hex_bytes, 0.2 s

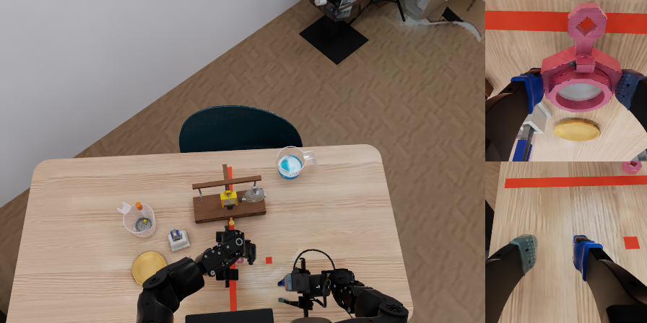R 95 1227 199, -79 61 0, 1 0 100, 34. L -71 1246 291, -22 97 6, 2 7 -100, 64. Camera 1299, -1 90 44, 100 1 0

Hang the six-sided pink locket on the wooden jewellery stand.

800800800800800800A3E7BB7897B787B879685C06
